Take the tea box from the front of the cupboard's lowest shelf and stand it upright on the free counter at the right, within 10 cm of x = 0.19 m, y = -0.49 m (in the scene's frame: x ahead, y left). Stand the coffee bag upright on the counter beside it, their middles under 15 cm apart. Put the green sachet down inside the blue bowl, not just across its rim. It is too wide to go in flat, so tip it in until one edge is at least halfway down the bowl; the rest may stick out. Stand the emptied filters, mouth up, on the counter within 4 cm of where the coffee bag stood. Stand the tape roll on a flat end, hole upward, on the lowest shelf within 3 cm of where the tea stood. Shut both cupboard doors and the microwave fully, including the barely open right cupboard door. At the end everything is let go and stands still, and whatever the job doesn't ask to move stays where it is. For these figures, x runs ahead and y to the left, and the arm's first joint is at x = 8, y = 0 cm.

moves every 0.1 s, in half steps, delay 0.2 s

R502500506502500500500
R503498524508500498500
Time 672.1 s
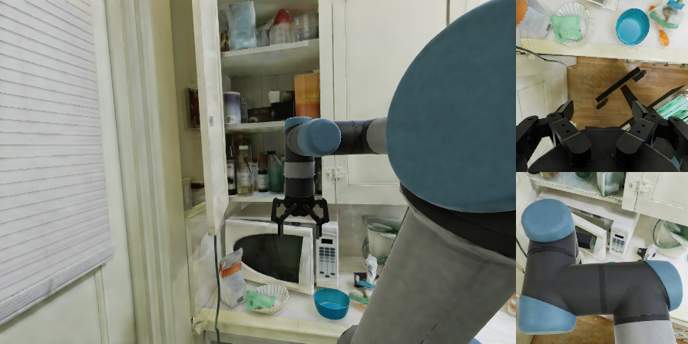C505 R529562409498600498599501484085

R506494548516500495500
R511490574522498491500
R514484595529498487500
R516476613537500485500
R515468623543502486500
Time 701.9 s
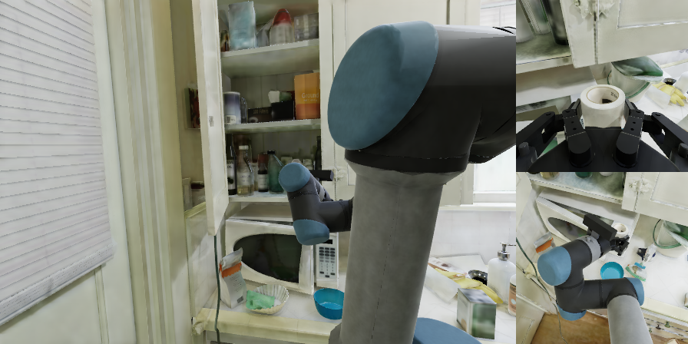C505 R563555456551549570582498442057

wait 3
R493486518504500498490
R476454561512502490490
R449422614521502483490
R420412645527504479490
R402424644529504481490
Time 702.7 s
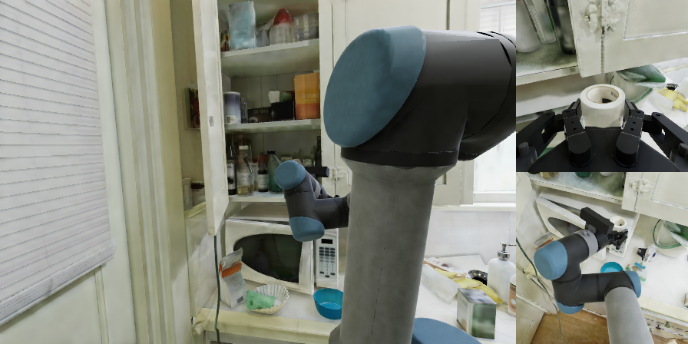C505 R560550463553544573581498442057

R401450618527506487490
R429476573518504491490
R465494531508502496490
R492500508
hold
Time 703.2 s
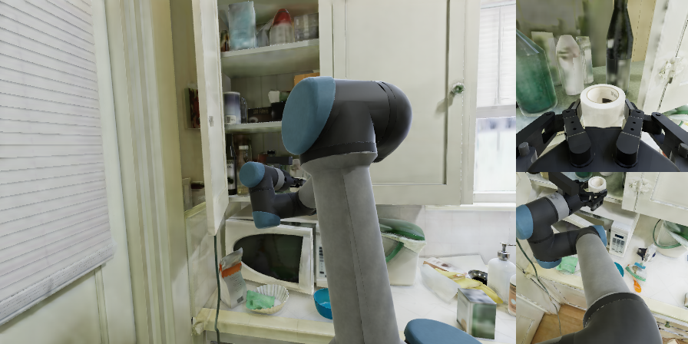C505 R541536488560523577579500439057

hold
hold
R508506510
R513508521
R519508527
R513506521
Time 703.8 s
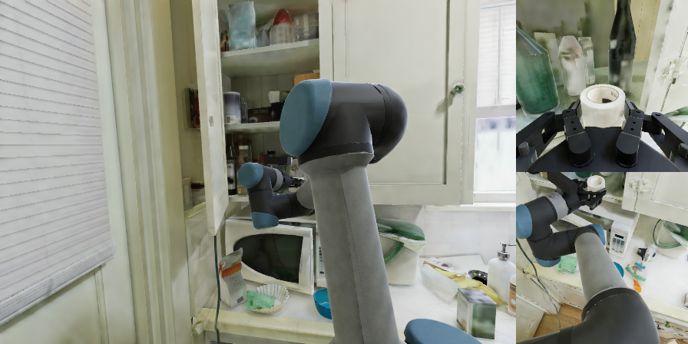C505 R541537490559522577579500439057

R513506521
R515508523
R521508529
R517508525
R517508525
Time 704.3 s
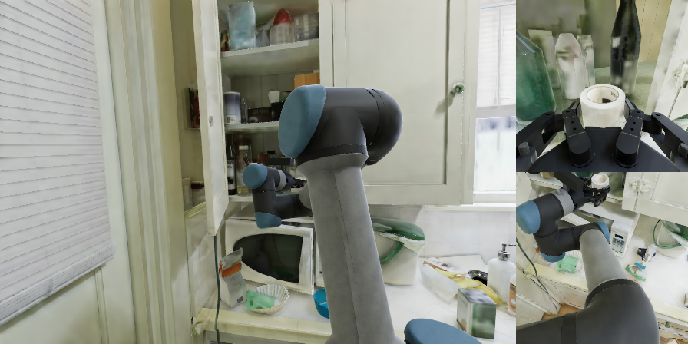C505 R544538495559522577579500439057

R517508525
R519508529
R515508525
R515512523
R515518521
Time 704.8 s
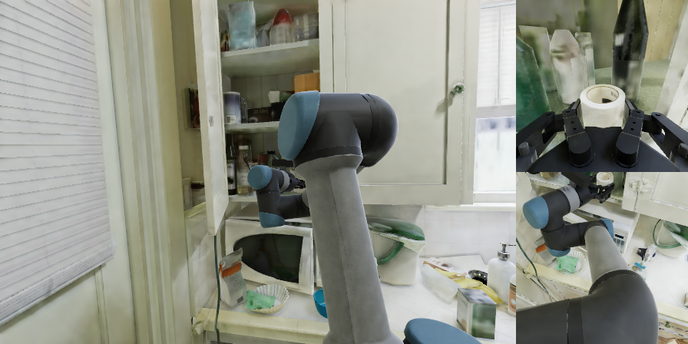C505 R548539500559522577579500439057

R513516517
R508516510
R504516504
R502514502
R502508500
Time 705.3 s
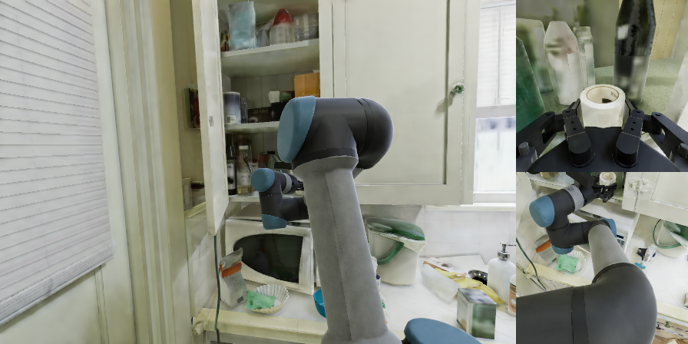C505 R550542503559522577579500439057

R502504500498502500515
R502504500498502500515
R502504500500500500515
R500502500500500500508
hold
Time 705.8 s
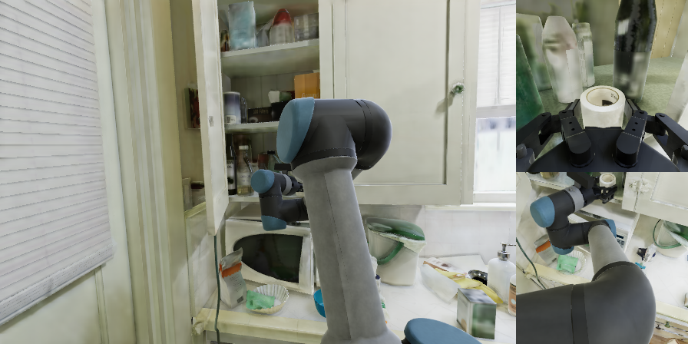C505 R550543504560523577579500438064

hold
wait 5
R494494494
R487486485
R483480477
R487484481
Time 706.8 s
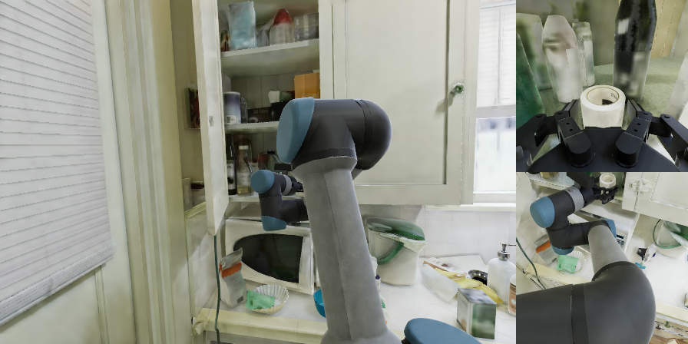C505 R550543503560523577579500438072

R489484482
R487484479
R483478473
R485480477
R487480477
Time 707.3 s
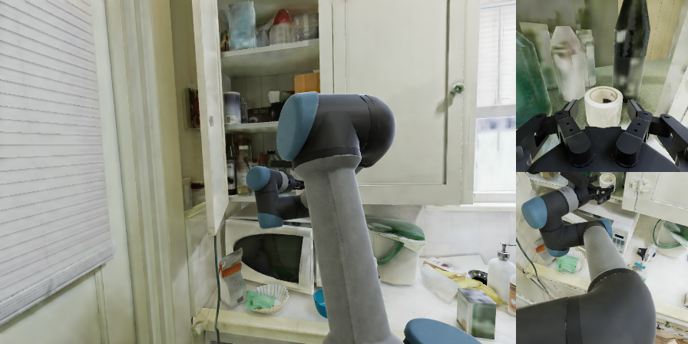C505 R546540499560523577579500438072

R487480475
R483478473
R485480477
R485482477500500500460
R487480475500500500460
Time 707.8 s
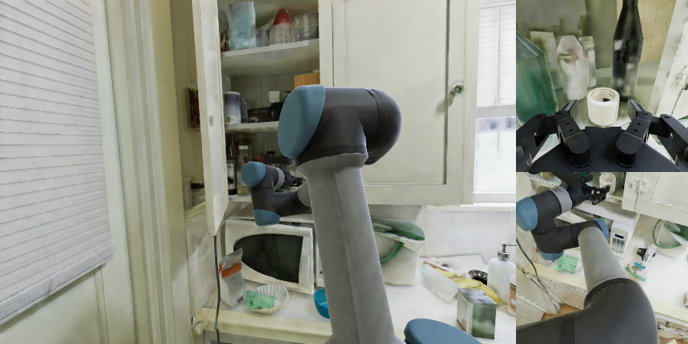C505 R543536495560523577579500438072

R485478473502500500460
R487482477502500500460
R493488486500500500461
R498494492500500500474
R502496496500500500488
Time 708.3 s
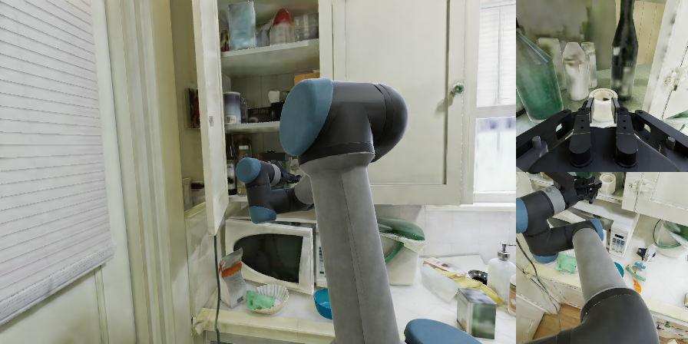C505 R539533490560523577579500439019

R502496496
hold
R500496498
R500498498
hold
R490496492498496500499
R461490472494482502499
R420482439486462501499
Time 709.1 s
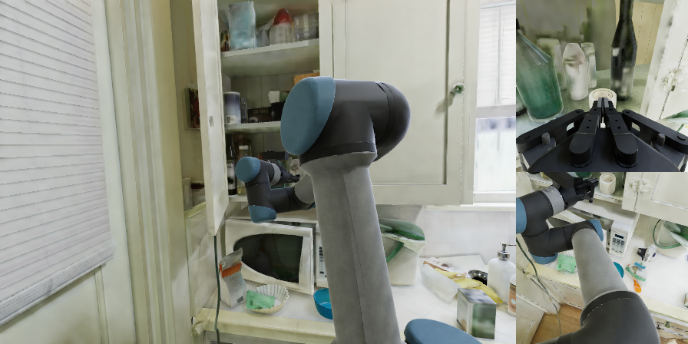C505 R539532490560523577579500439001

R384480397480442501499
R360488356474428501499
R349502314472418501499
R351520280472414501499
R364538254472412501499
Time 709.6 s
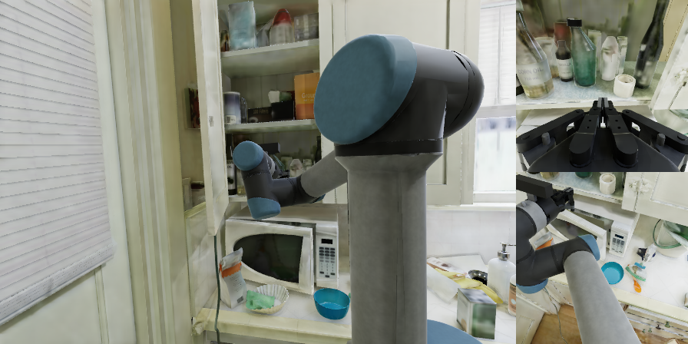C505 R517529469527535590596494474001

R384554245474414501499
R412562252476420501499
R437562281480432501499
R459552328484446501499
R476536389490466502499
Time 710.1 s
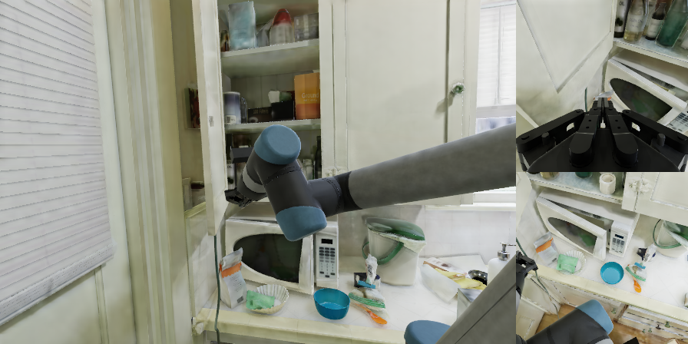C505 R490540414468553578592496540001

R492518452496484502499
R498506488
hold
hold
hold
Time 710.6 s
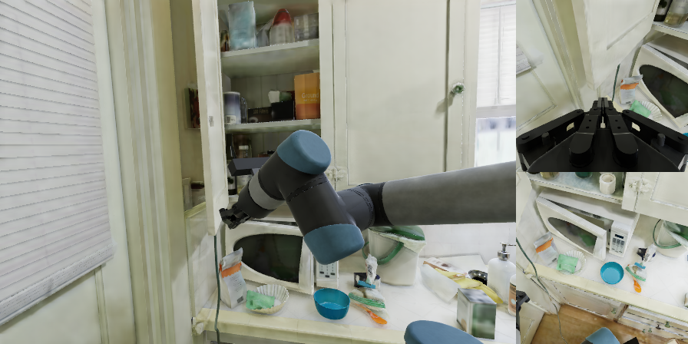C505 R486545395453557567582500558001

R488502500500512500499
R476502501500524500499
R470500501500528500499
R472498501500526500499
R470498501500528500499
R468498501500530500499
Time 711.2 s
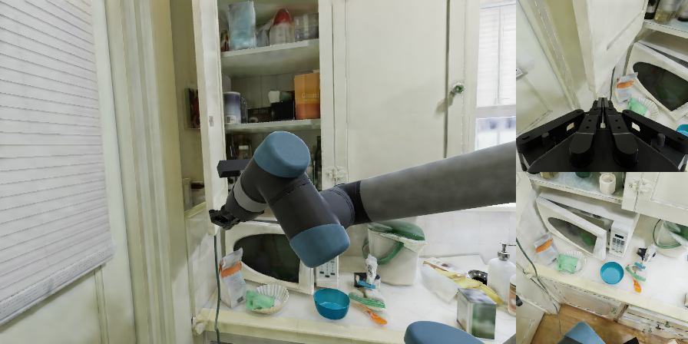C505 R483546395462557572589500546001

R468498501500530500499
R468498501500530500499
R468498501500530500499
R468496501500530500499
R468496499500530500499
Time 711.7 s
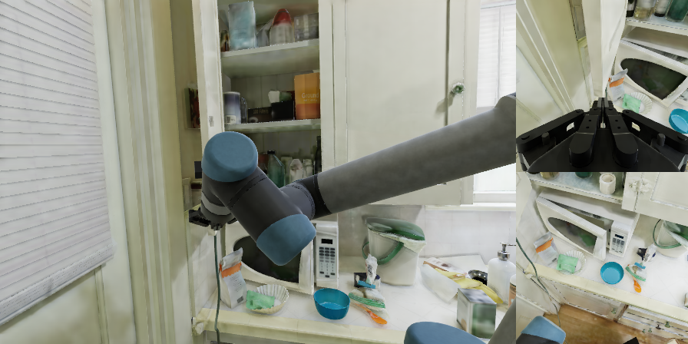C505 R477546395478558579596500527001

R468498499500528500499
R468498499502528500499
R468498501502530500499
R468498499500530500499
R470498507500530502499
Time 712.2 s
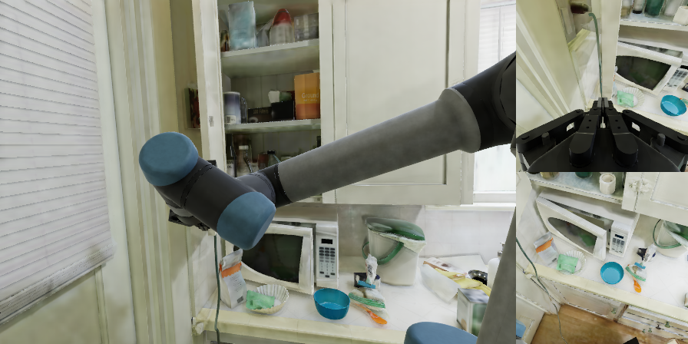C505 R470546395497558582600500504001

R471498513500528502499
R471498519502530500499
R482498511500518500499
R487498518500514500499
R493498524500510500499
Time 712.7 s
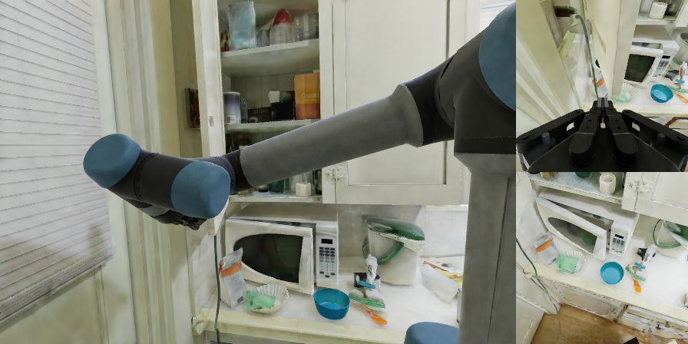C505 R464546397517558580598500480001

R493500534500514500499
R493500532502512500499
R497500534500510500499
R501498534500510500499
R505498536500508500499
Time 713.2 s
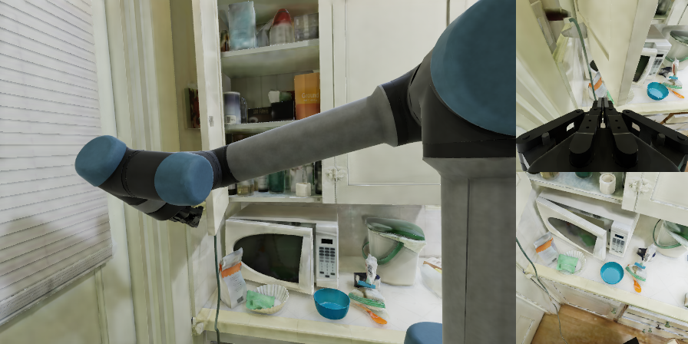C505 R462546402525558578595500470001

R505498530502508500499
R507500522
R511500516
R512500510
R512498506
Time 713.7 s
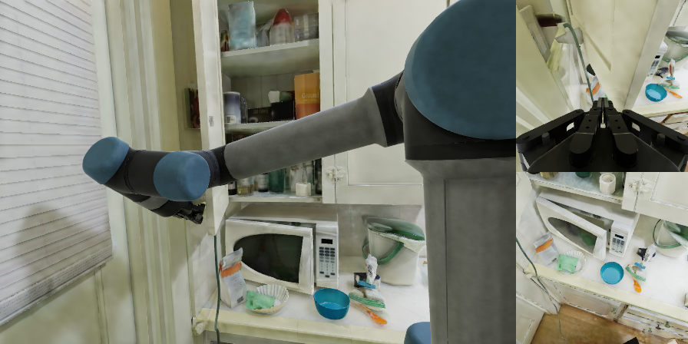C505 R464546409529557577593500464001

R510498502
R512498502
R514500503
R514500505
R516500505
